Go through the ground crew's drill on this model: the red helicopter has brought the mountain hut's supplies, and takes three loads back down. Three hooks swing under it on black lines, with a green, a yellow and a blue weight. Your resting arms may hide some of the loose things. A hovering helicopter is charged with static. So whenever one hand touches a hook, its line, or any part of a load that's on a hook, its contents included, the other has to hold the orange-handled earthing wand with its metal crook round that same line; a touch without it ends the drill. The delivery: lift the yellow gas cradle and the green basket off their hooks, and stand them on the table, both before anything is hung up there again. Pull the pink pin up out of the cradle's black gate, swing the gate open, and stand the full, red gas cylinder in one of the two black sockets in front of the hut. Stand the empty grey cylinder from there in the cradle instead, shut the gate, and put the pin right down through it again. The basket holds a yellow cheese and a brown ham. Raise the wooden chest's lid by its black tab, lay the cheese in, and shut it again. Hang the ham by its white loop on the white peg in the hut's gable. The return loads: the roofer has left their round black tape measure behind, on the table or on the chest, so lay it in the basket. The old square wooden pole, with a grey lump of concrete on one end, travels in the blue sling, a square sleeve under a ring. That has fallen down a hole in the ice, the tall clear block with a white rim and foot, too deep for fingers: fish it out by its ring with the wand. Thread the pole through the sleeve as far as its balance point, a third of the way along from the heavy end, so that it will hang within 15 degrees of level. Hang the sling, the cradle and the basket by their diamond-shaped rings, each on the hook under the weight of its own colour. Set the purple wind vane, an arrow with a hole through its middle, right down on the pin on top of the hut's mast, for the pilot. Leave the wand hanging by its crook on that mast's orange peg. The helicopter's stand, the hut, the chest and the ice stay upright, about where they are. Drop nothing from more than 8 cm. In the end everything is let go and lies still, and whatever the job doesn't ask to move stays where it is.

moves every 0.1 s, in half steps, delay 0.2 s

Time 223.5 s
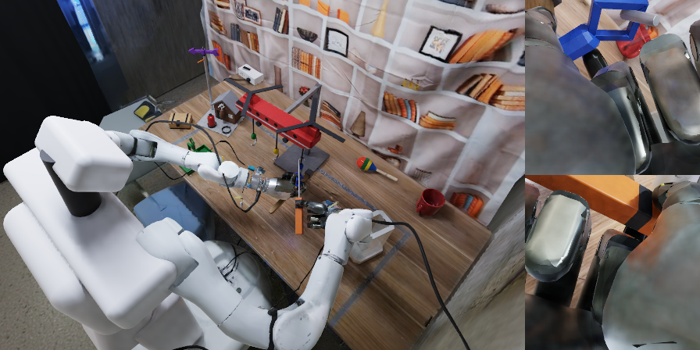C553 R531743400411533532459413474014e514699289 L535761437566525571574498433033e388727453

hold
hold
L488496487
L478492475
L471492468
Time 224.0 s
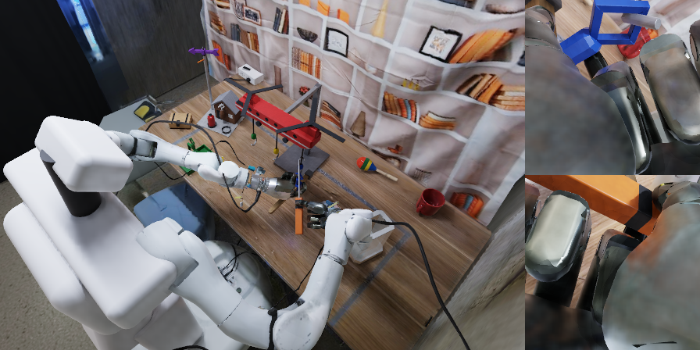C553 R531743400411533532459413474014e514699289 L535760437566525571574498433033e387727453

L469492468
L455472468493508495500
L445454465486516486500
L436456476483520480500
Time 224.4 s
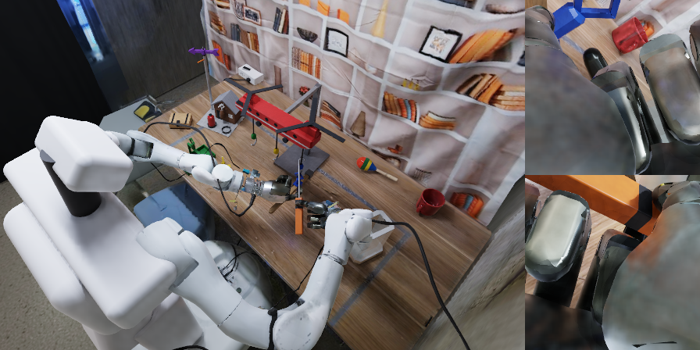C553 R531743400411533532459413474014e514699289 L527755429569525568571493430033e379726454

L433468483481520480500
L457488496488512489500
L453498498490512487500
L437496497485518482500
